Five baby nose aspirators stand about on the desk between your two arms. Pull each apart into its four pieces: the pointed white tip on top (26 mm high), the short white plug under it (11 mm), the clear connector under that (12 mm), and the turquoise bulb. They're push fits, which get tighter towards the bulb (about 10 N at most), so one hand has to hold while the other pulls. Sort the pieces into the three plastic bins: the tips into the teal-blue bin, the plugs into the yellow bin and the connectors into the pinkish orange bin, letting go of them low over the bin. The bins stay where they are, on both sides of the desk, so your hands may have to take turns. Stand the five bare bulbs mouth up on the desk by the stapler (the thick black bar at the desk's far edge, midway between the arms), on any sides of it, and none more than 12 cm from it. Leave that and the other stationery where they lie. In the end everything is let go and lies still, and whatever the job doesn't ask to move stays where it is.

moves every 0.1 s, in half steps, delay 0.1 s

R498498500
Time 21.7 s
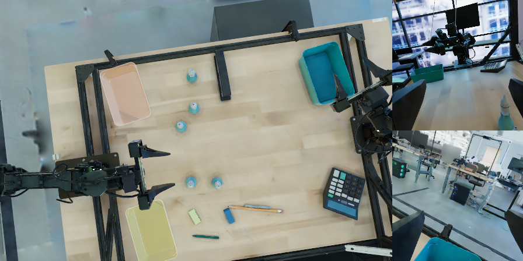C587 R607706305451499587583468546080 L489703232599499516515519403080

R494494499500498500500
R490490497498494500500
R484480496498492500500
R475476492498490502500
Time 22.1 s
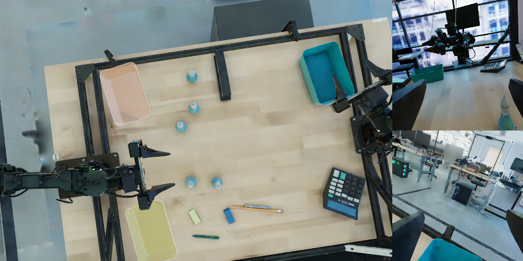C587 R604704304447501585580467550080 L489703232599499516515519403080

R467472491496488501500
R459470492494486499500
R451468491494484499500
R443466490494482501500
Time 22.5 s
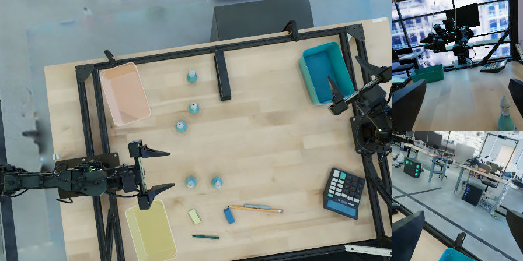C587 R597699303440504580575468558080 L489703232599499516515519403080

R433468488494480499500
R423470487492480499500
R415474485492480499500
R407480484490478499500
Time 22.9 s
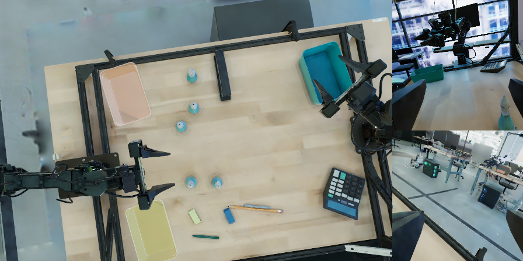C587 R583694299429509570566471570080 L489703232599499516515519403080

R399490483488478498500
R394498480488476498500
R390506480488476498500
R388516479488478496500
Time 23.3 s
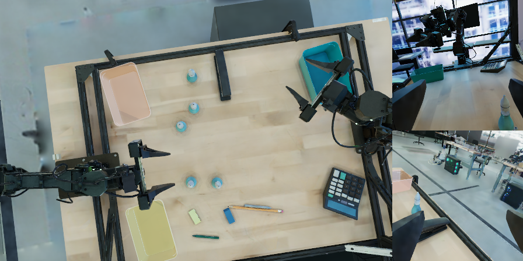C587 R562695295420518557552475582080 L489703232599499516515519403080

R388530477486478496500
R390536476486478498500
R395546474486478496500
R399554473486480496500
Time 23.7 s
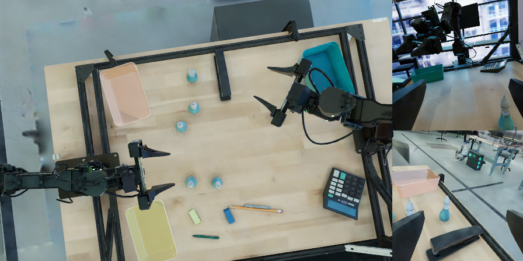C587 R538705289413527540537483591080 L489703232599499516515519403080

R405560474486482496500
R415564473488482496500
R423566473488482496500
R433566474488486496500
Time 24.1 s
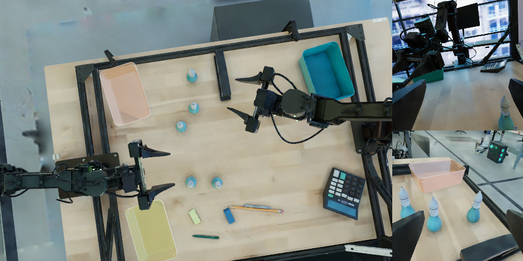C587 R524718284410533528526489596080 L489703232599499516515519403080

R443562475488488496500
R451558477490488497500
R462550484492490499500
R472542486494492499500
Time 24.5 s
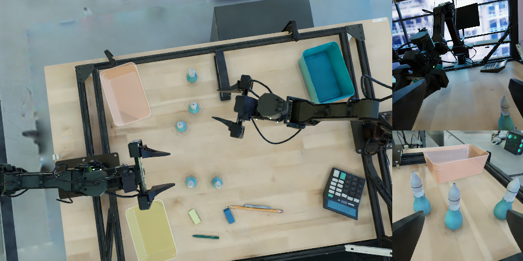C587 R515730280409537518518495598080 L489703232599499516515519403080

R479530489496494499500
R487516492
R492502497
R496496501
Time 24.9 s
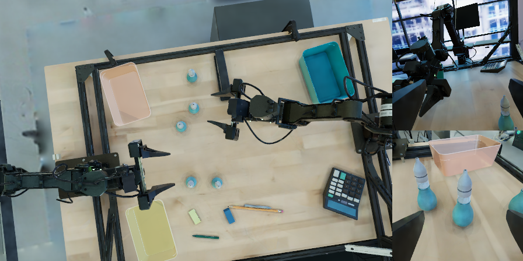C587 R513735278409538515515497599080 L489703232599499516515519403080

R498494502
R500496502
hold
R498496502
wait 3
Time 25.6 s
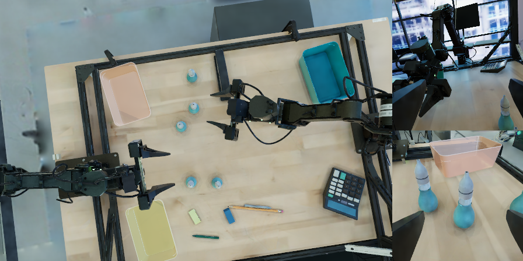C587 R512735278409538515515497599080 L489703232599499516515519403080

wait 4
R492500503500500500489
R483496504500500500489
R479496503500500500482
R477500505500500500487
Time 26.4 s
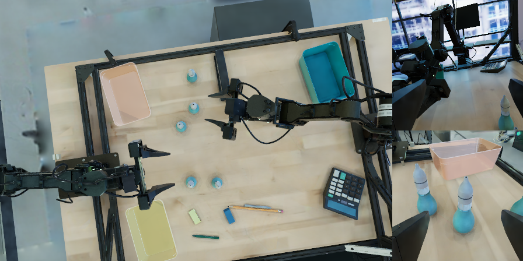C587 R510734278409537515515497599065 L489703232599499516515519403080

R477500505500500500482
R477500503500500498488
R477498503500500498487
R475498502500498500492
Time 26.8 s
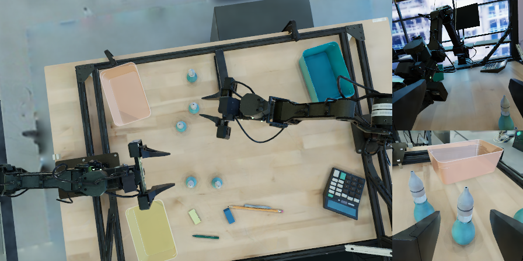C587 R505733279409538515515497599044 L489703232599499516515519403080

R475500502500498500493
R477500503
R486504500
R486502500
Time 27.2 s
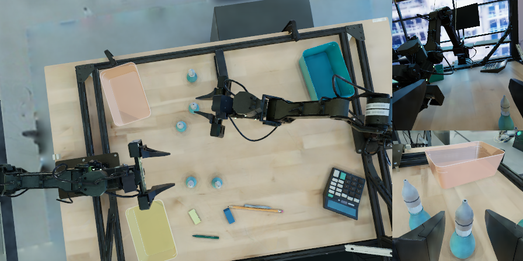C587 R501733280409538515515498599038 L489703232599499516515519403080

R484502500
R488500502
R494502501500500500470
R496502501500500500470
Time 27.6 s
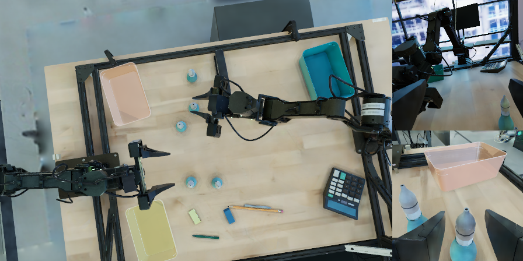C587 R498733281409538515515498599026 L489703232599499516515519403080

R498502498500500500482
R500502498500500500490
R500502500500500500491
R500502500500500500491
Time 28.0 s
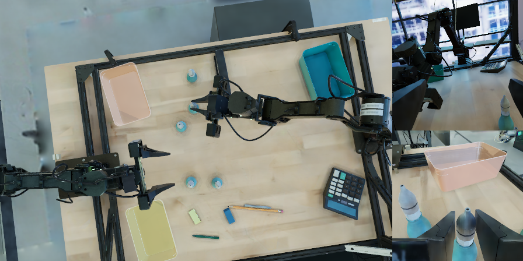C587 R498734280409538515515498599018 L489703232599499516515519403080

R500496500
R500492500
R500490502
R500484500 L505492507491500505483
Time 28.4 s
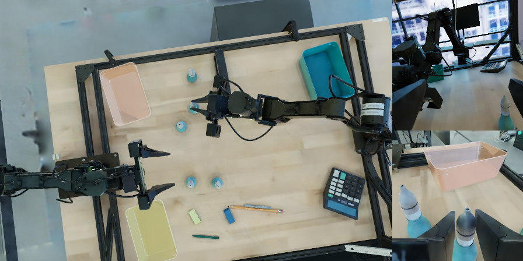C587 R498733280409538515515498599018 L489703232599499516515519403080

R500480500 L508488511482500510483
R500474500 L510480516476498513469
R500478498 L512482516474498514478
R500486502 L508486511480498509487
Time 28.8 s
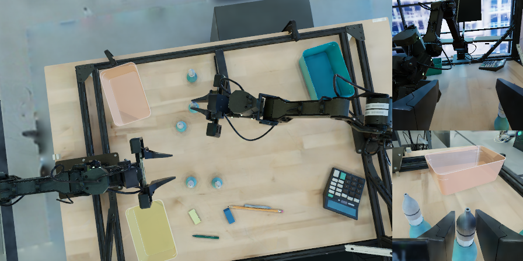C587 R498729280409538515515498599018 L490699235598510517516507402044

R498490498 L504494503492500503500
R500494500
R500496498
hold
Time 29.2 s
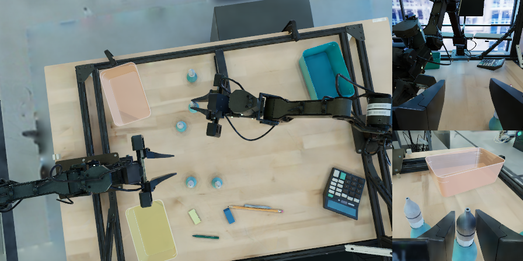C587 R498728280409538515515498599018 L491698235598512516516503401042

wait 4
R504500499
R514500488
R531500478500496498490
R549500469
R566502461500494500490
